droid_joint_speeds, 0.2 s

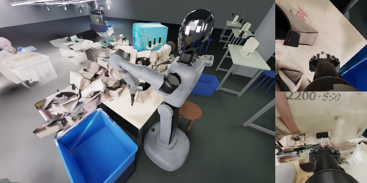R joints -115 23 61 90 73 -12 -1, 467 -666 153, 85 -18 -50, -21 -98 -1, 19. L joints 136 69 -57 -113 -27 22 30, 359 159 33, 6 5 -100, -66 75 0, 39. Camera -168 753 928, 45 -59 -67, -79 -61 1

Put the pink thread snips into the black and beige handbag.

[0.00, 0.00, 0.00, 0.00, 0.00, 0.00, 0.00, 1.00, 0.03, -0.06, 0.02, 0.12, 0.01, -0.26, 0.05, 0.61]
